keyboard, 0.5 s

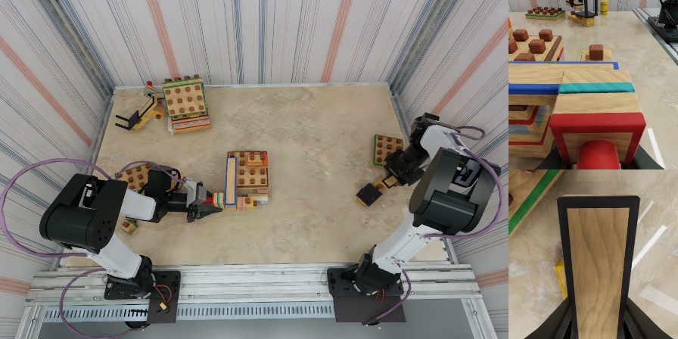R 428 793 410, 0 100 0, 52 0 -85, 31. L -112 782 325, 97 24 4, 4 -1 -100, 31. Camera 845, -1 87 49, 100 1 0

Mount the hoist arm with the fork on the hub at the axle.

R> a26 r17 w22 i1 q5 x31 L> x31
